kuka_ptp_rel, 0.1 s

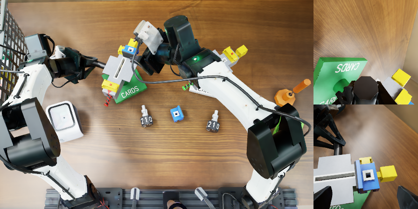R joints 31 111 85 -12 -24 -18, 430 89 195, 41 73 -55, 87 -49 1, 73. L joints 16 110 72 -28 42 -54, 440 258 97, 49 -57 -66, 66 -26 71, 20. Camera 30 32 906, 30 1 -95, 0 -100 -1

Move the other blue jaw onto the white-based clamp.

R: PTP_REL {A1 -0.22, A2 0.85, A3 1.18, A4 -0.43, A5 -0.90, A6 -0.52}
R: GRIP(73.7)
L: GRIP(13.5)
